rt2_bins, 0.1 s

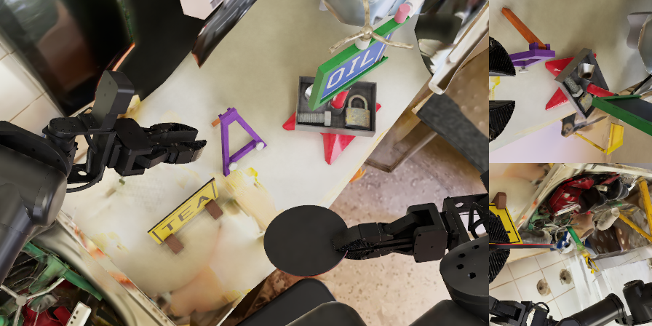R 161 -191 238, 47 87 -16, 47 -10 87, 5. L 451 -99 213, -19 -78 -60, -95 -1 31, 24. Camera 146 6 1040, 25 -18 -95, -57 -82 0

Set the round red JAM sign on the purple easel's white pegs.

0 128 128 128 128 128 128 255 119 128 148 135 110 100 195
